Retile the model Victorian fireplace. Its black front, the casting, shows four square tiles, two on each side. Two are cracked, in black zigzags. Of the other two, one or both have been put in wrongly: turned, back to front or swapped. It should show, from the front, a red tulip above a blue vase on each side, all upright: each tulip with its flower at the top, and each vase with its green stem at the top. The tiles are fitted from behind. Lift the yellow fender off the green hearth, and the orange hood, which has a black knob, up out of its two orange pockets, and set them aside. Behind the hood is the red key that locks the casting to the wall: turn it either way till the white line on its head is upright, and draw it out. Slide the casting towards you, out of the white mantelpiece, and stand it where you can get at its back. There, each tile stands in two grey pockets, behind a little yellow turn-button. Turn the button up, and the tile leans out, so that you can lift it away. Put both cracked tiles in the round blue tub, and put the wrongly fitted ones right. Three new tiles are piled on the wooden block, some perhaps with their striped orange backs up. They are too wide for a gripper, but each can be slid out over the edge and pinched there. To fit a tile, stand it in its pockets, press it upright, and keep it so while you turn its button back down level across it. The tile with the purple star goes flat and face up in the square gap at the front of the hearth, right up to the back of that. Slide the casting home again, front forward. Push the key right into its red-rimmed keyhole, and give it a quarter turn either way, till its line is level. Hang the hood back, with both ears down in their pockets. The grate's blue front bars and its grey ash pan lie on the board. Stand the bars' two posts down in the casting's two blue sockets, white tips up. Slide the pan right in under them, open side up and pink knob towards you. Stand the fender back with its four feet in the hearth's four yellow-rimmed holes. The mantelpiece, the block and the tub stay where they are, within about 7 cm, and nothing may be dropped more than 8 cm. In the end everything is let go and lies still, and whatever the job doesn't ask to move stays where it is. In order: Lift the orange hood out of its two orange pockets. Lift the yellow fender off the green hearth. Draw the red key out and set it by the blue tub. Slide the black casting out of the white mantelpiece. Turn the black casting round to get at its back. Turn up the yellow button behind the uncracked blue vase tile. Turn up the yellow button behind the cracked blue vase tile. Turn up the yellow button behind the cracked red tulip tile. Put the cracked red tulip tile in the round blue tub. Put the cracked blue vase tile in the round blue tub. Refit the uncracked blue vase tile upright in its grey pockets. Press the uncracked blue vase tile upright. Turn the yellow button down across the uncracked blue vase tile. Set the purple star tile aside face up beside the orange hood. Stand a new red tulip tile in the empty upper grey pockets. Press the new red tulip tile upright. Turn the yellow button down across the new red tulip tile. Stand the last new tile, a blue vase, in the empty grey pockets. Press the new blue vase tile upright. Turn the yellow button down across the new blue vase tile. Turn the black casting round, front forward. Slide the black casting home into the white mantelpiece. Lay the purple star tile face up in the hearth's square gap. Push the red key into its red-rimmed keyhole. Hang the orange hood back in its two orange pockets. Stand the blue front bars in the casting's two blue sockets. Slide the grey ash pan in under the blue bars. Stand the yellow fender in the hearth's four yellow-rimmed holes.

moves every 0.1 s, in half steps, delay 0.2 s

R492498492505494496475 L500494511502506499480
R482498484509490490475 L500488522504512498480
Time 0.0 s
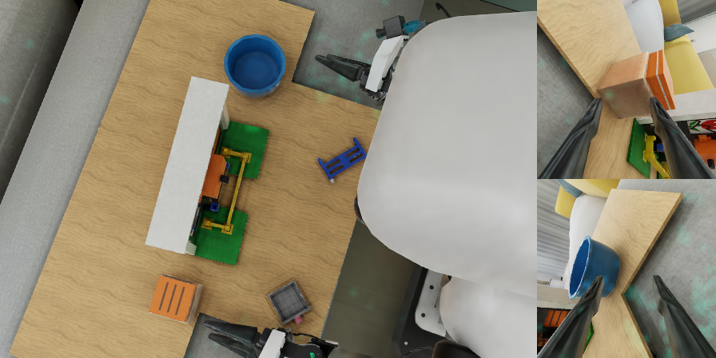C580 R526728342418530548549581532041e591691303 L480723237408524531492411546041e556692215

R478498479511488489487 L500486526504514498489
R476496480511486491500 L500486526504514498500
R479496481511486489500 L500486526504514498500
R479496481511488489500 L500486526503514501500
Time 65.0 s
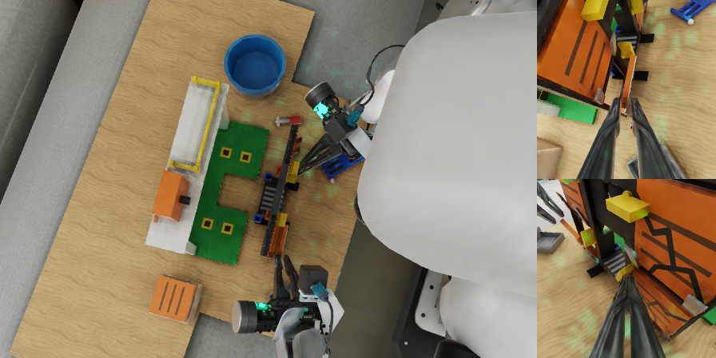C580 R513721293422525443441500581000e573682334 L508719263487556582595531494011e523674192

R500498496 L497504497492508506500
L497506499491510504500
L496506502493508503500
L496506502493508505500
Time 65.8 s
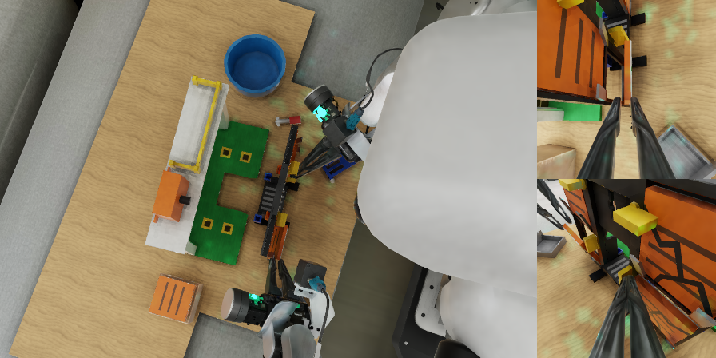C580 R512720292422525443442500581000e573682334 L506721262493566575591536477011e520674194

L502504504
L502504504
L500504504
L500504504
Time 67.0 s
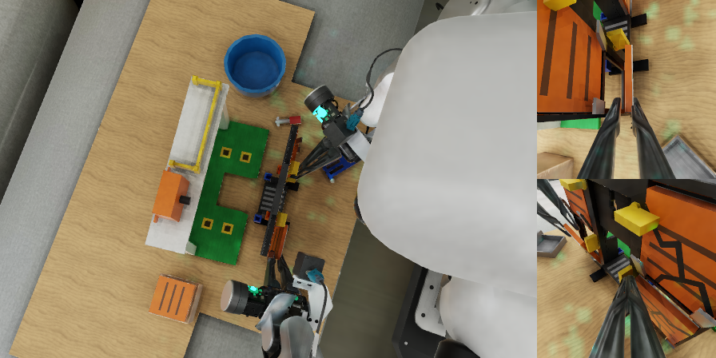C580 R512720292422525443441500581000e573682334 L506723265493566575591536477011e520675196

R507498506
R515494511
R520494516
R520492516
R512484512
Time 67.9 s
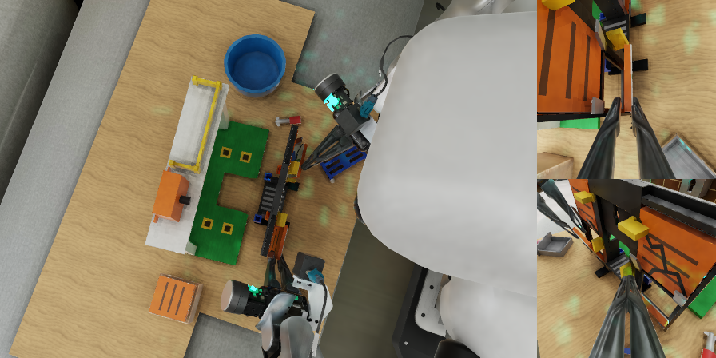C580 R516715295422525443441500581000e577678338 L506723265494566575591536477011e520675196

R492474501
R488484498
R485496495
R486500493
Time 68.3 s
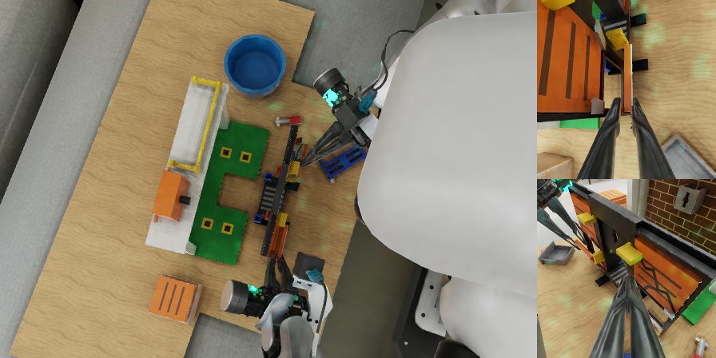C580 R515710295422525443441500581000e577676340 L506723265494566575591536477011e520675196

R493492499
R497482503
R498478501
R497480499
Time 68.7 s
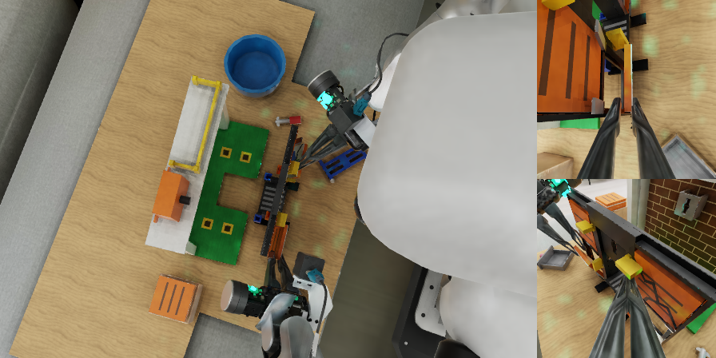C580 R513709294422525443441500581000e576676340 L506723265494566575591536477011e520675196

R497486499
R497494499
R497496497
R497496497
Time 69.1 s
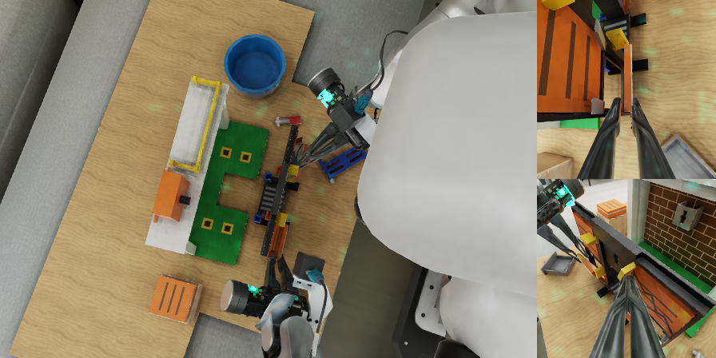C580 R513706293422525443441500581000e576675341 L506723265494566575591536477011e520675196

R498496494
R498498494
R498496496
R499498498
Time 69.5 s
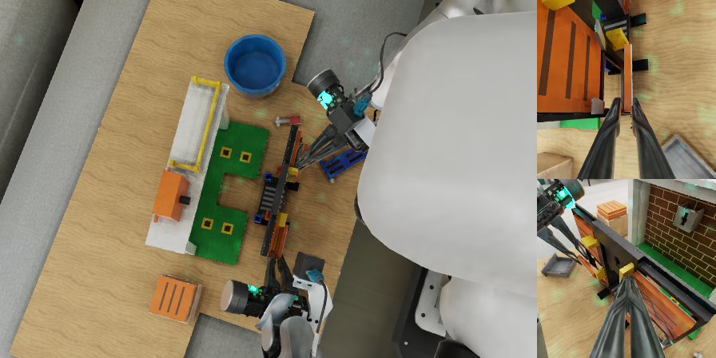C580 R513705292422526443441500581000e576675341 L506723265494566575591536477011e520675196

hold
hold
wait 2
R507498506500500500514
R514494512500500500512
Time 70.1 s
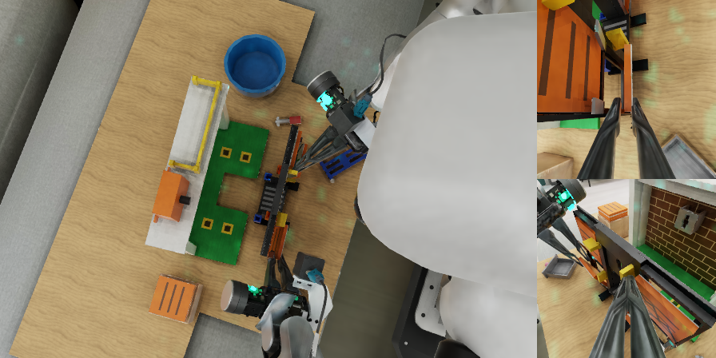C580 R513705292422525443441500581000e576675341 L506723265494566575591536477011e520675196

R520494516502498499508
R520494517504498500500
R515496520513488501500
R511496521523478499500
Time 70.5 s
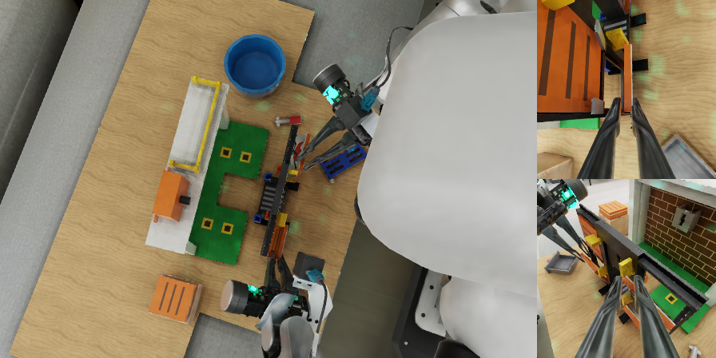C580 R515704294422526443441499580011e577673343 L506723265494566575591536477011e520675196

R504496524528476499500
R503496523529476501500
R502498514516486502500
R502500514518484501500
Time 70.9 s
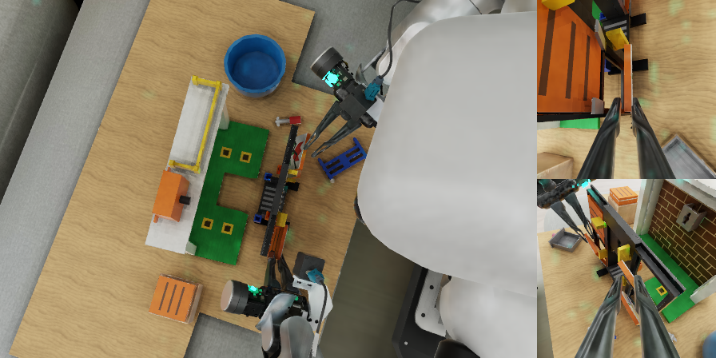C580 R517703298432536437429487569011e578667346 L506723265494566575591536477011e520675196

R503502516524478501500
R499500513517488499500
R499502513517486499500
R502504514523478499500
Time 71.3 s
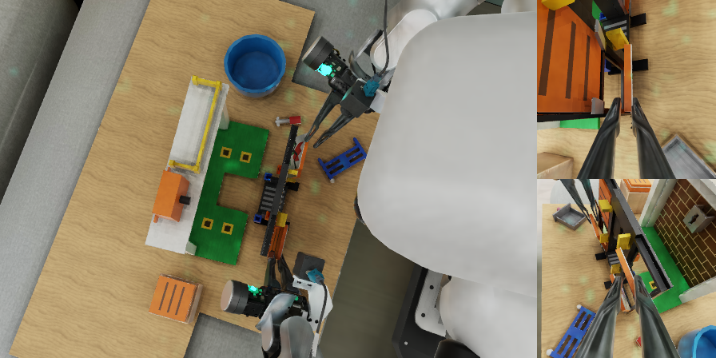C580 R518703301440545434421477557011e576664348 L506723265494566575591536477011e520675196

R498502512518486501500
R499502509518486501500
R501506513522482500500
R498504512517486499500
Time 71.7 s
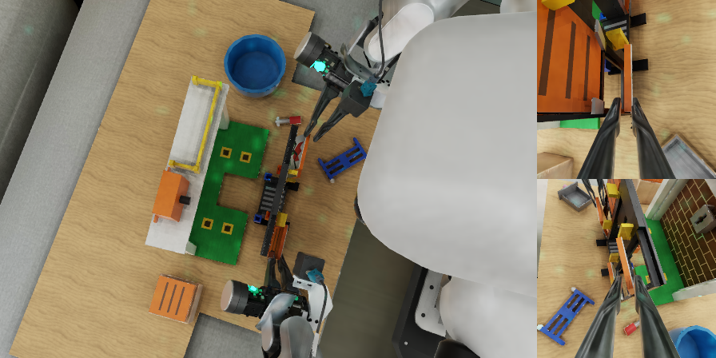C580 R518704303448554434415470543011e575662348 L506723265494566575591536477011e520675196

R498506505513490499500
R496508502511492500500
R496508502511492500500
R496508502509492501500
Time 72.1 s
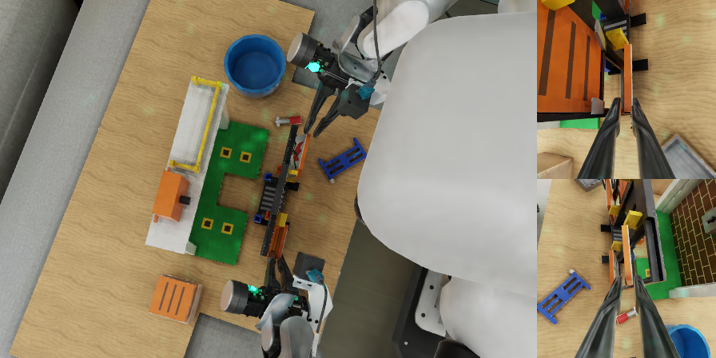C580 R518705304455562436411466530011e573662349 L506723265494566575591536477011e520675196

R498506501507494501500
R497504499
R497504497
R497504497
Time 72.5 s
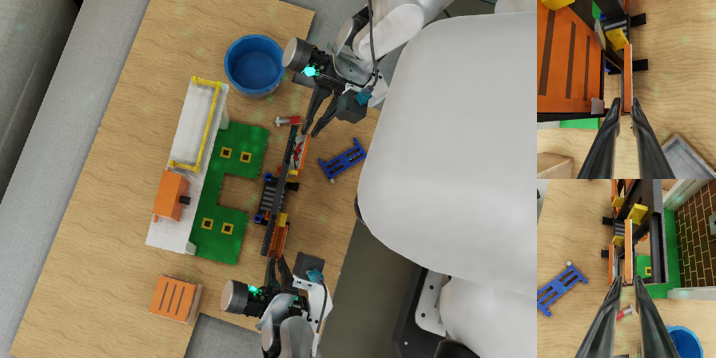C580 R517706304457565437410464524011e572662348 L506723265494566575591536477011e520675196

R499504498
R499504498
R497506497
R497506497
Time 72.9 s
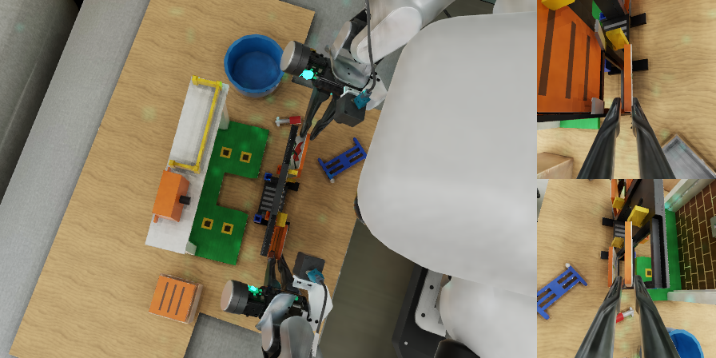C580 R517707303458565437410464523011e571663348 L506723265494566575591536477011e520675196

R499506498
R499504498
R498504496e489494500
R499504498e490492502
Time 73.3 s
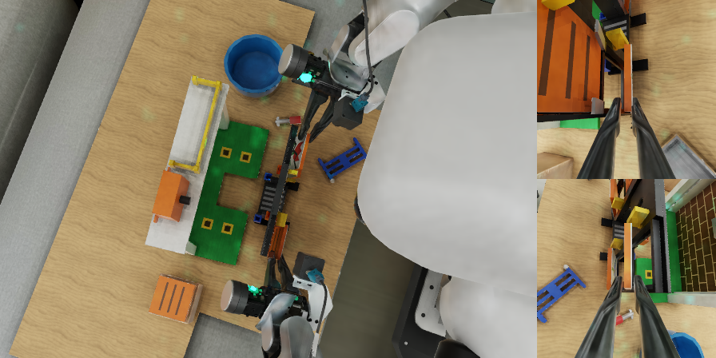C580 R516707303458565437410464523011e570664347 L506723265494566575591536477011e520675196

hold
hold
hold
hold
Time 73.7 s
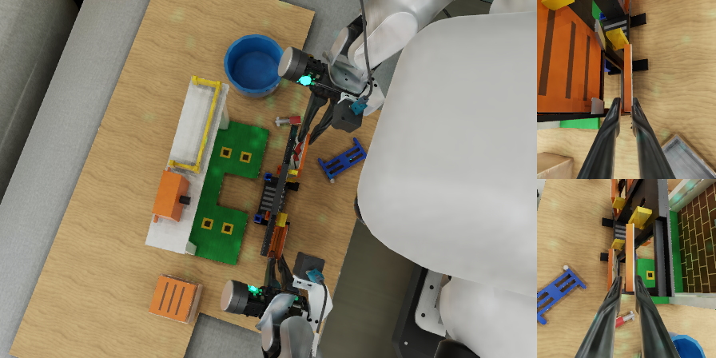C580 R516708302458566437410464523011e569663348 L506723265494566575591536477011e520675196

R499500503500500500488
R498500501500500500488
R500500500500500500495
R500500500500500500495
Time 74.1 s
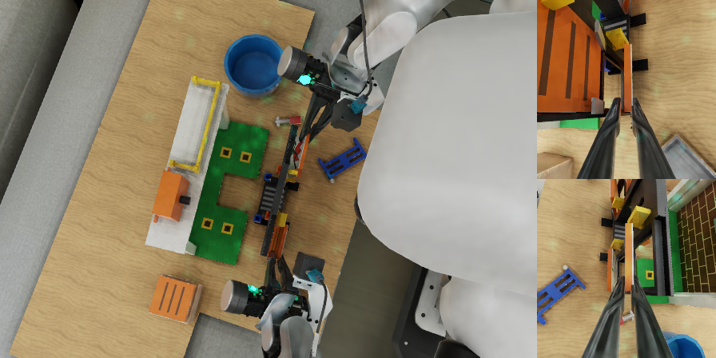C580 R516708302458565437410464523006e569663348 L506723265494566575591536477011e520675196

R500500500499500498495
hold
hold
R502488499501500502495
R504478500
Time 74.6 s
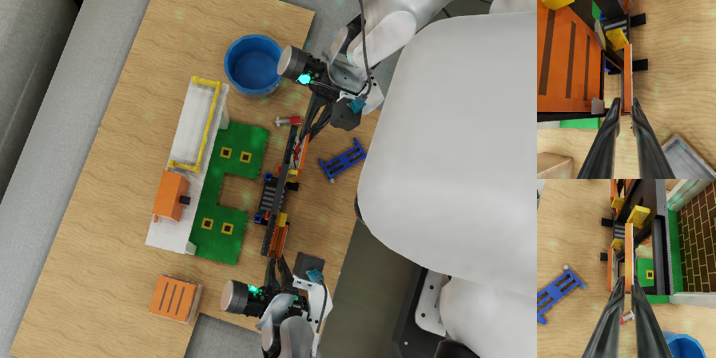C580 R516708302458565437410465524006e569663348 L506723265494566575591536477011e520675196

R506474500502500504495
R510474498
R515476500
R517480504501498502495
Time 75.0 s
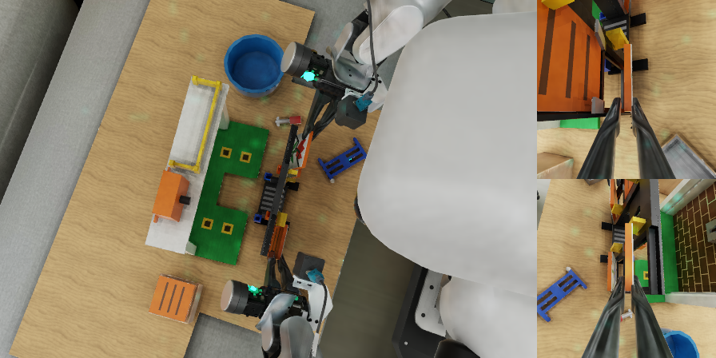C580 R517704302457565438410463523006e571661349 L506723265494566575591536477011e520675196

R519488509505494502495
R521492515505490502495
R521494519505490502495
R520494517507492501495
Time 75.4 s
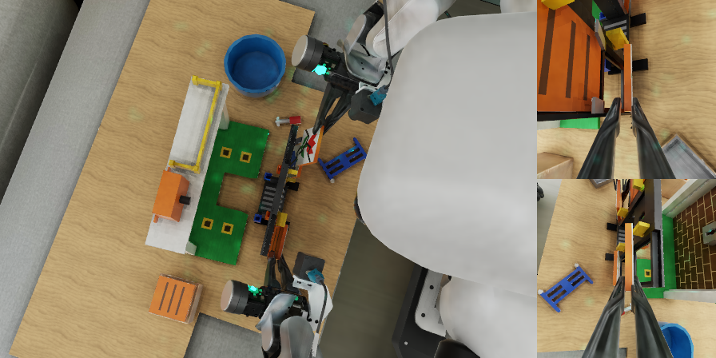C580 R521701304458566438410462520006e574657350 L506723265494566575591536477011e520675196

R520496517507492501495
R520496517508492503495
R514498522510496504495
R508502525512498503495
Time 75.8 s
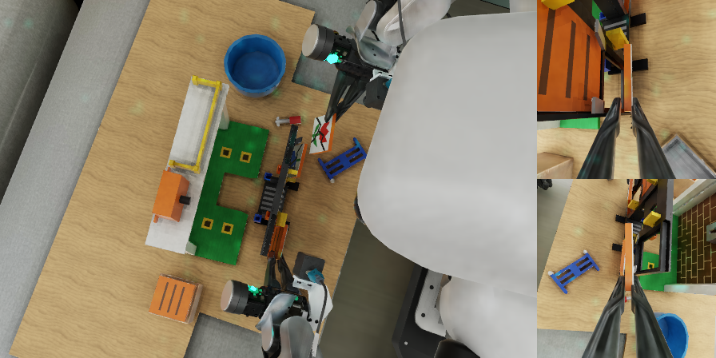C580 R525700308461568439409459513006e578654351 L506723265494566575591536477011e520675196

R502506525515502505495
R496506526516506506495
R492508527515508505495
R491510525515510505495
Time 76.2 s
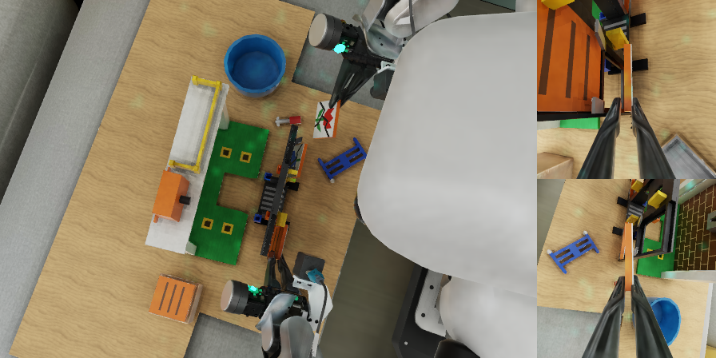C580 R526700313458573445411455509005e580651351 L506723265494566575591536477011e520675196

R487510525516512506495
R486510523516510506495
R485512521515510505495
R486512519515512505495
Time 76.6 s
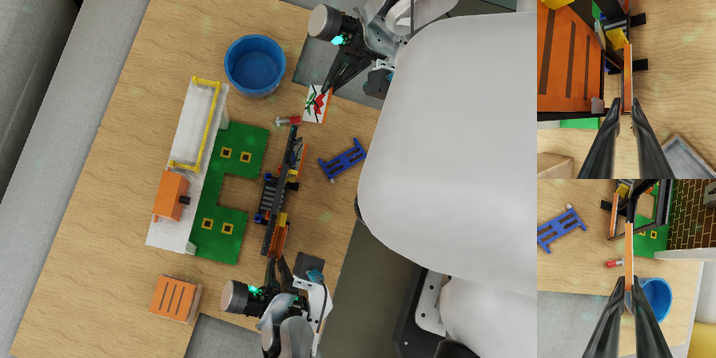C580 R523702318451576457414450510005e580651351 L506723265494566575591536477011e520675196

R484512520515512505495
R484512520513510505495
R483510520513512505495
R484510520513512505495
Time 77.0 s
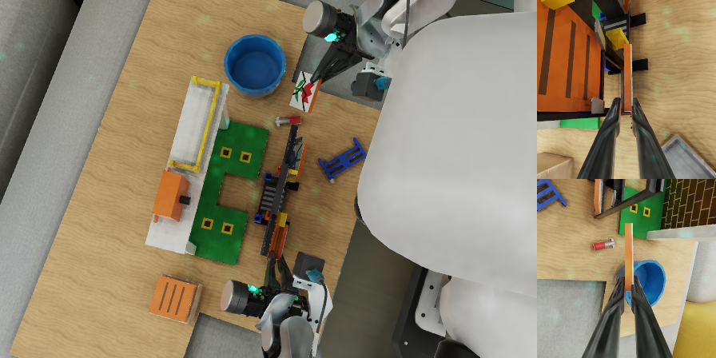C580 R520704323445578470417445511005e579652351 L506723265494566575591536477011e520675196

R484510520513510505495
R484512520515512505495
R484512520515512505495
R485512517513510505495
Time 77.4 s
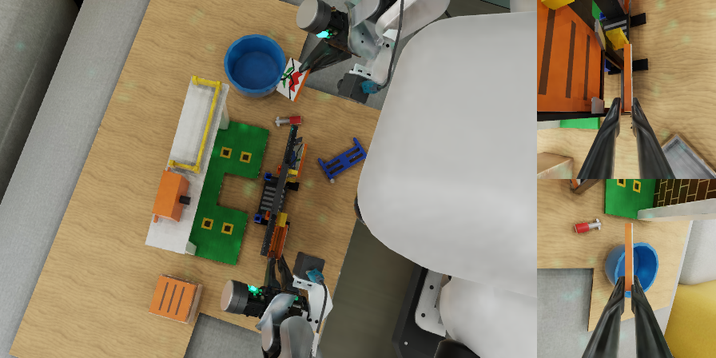C580 R516706327439578483421441512005e577654351 L506723265494566575591536477011e520675196

R484512520513512505495
R484512520512512503495
R485512517512510503495
R485514517513510505495
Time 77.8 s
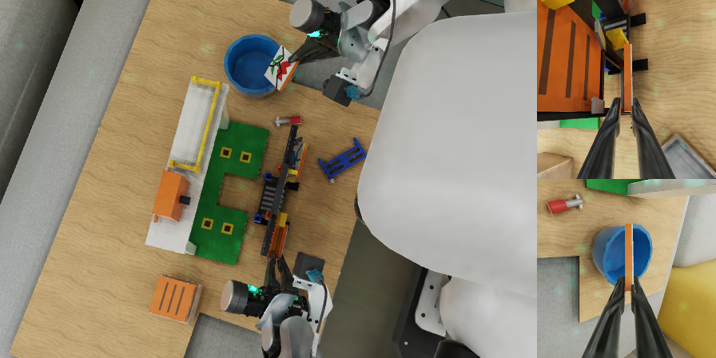C580 R512708332435576497424436513005e575657350 L506723265494566575591536477011e520675196

R485518515510508504495
R488520512507506501495
R493514505
R494514502503502501495
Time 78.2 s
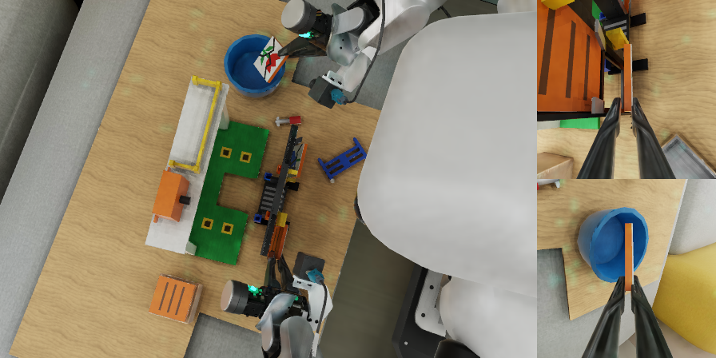C580 R508711335433574508427433512006e572660349 L506723265494566575591536477011e520675196

R493518505
R494518502
R496516500
R496516500
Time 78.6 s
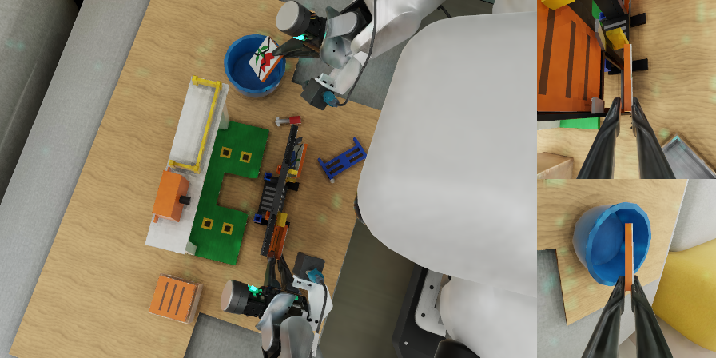C580 R507714336432573510428432512006e570662348 L506723265494566575591536477011e520675196

R496516502
R498514501500502500495
R497512499
R497512499
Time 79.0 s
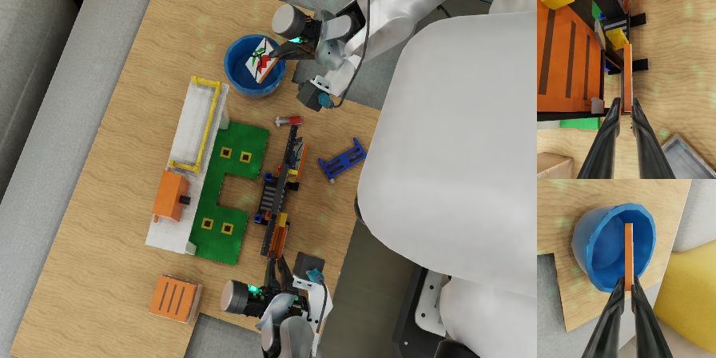C580 R505716336432573510428432513006e569664347 L506723265494566575591536477011e520675196

R498512501
R500510500
R499508498
R499508498
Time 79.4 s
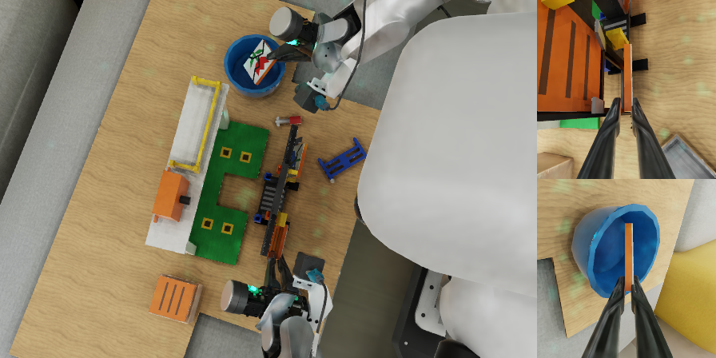C580 R505718337432573511428432513006e568665347 L506723265494566575591536477011e520675196

R500508500
R500508500
R499508498
R499508498
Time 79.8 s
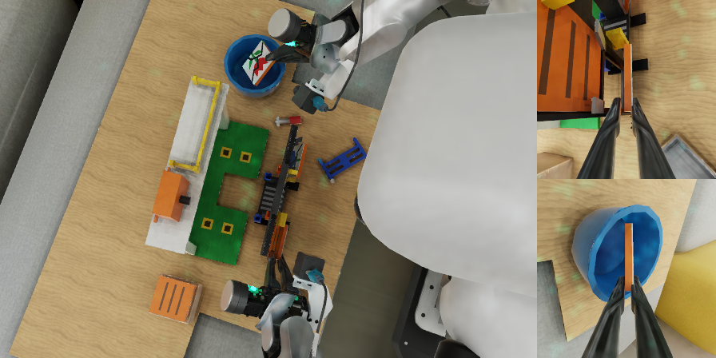C580 R504720337432573511428432513006e567666346 L506723265494566575591536477011e520675196

R500508500
R500508500
R500508500
R499508498
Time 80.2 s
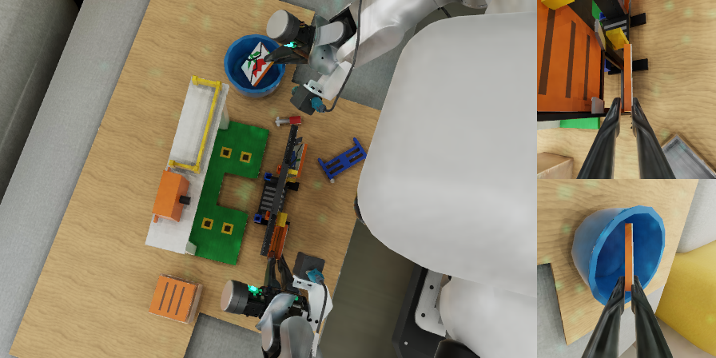C580 R504721337432573511428432513006e567667345 L506723265494566575591536477011e520675196

R499508498
R500508500
R502506499
R502502499
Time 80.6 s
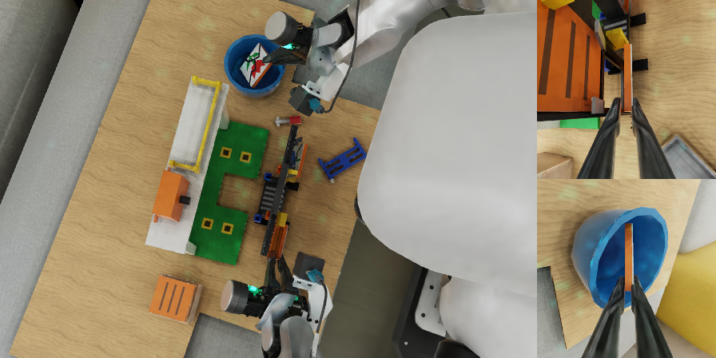C580 R503722337432573511428432513006e566667345 L506723265494566575591536477011e520675196

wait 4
R502502499502500499514
R502502499502500499507
hold
hold
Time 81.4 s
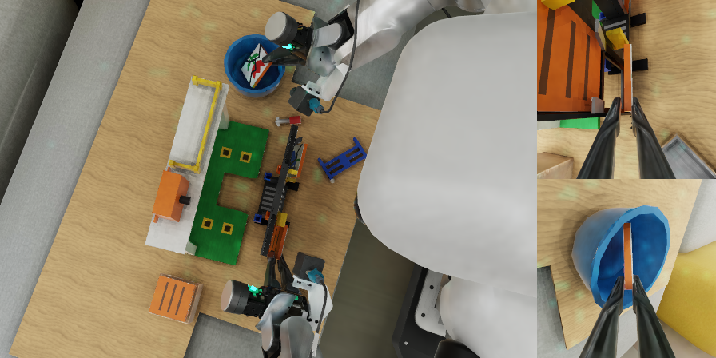C580 R503722337432573511428432513011e566668345 L506723265494566575591536477011e520675196

hold
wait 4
R507492497
R516482496
R519480499
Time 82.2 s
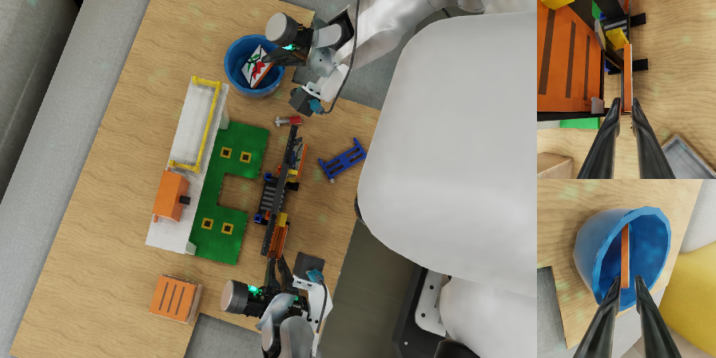C580 R504722337433573511428432512012e566667345 L506723265494566575591536477011e520675196

R519480499
R518484492493498499500
R515488485488494497500
R513496479483492496500
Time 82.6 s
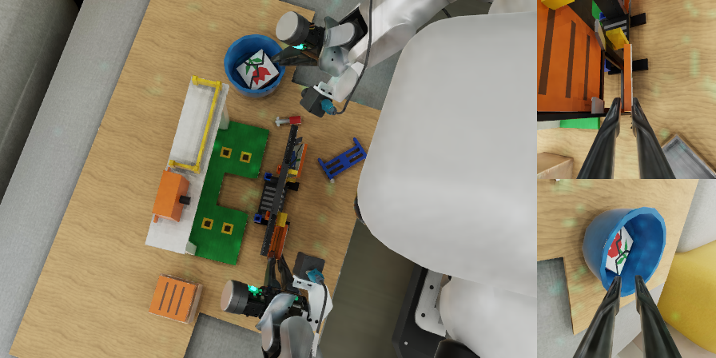C580 R507719335433573510428432513012e569665347 L506723265494566575591536477011e520675196

R510500476481492495500
R509502475482492494500
R506502474483492496500
R508502473481492495500
